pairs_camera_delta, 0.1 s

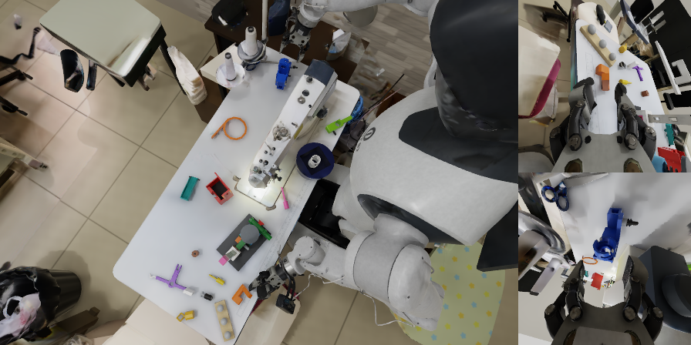R 121 -473 999, -31 41 86, 93 32 19, 72. L -14 423 889, -77 61 18, -60 -62 -51, 35. Camera 1017, 0 -24 -97

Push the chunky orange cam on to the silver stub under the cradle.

R: position x=+0 y=+0 z=+0 grip=+1 | L: position x=-16 y=+10 z=+4 rotation rx=-0.1 ry=+0.1 rz=+0.1 grip=-1
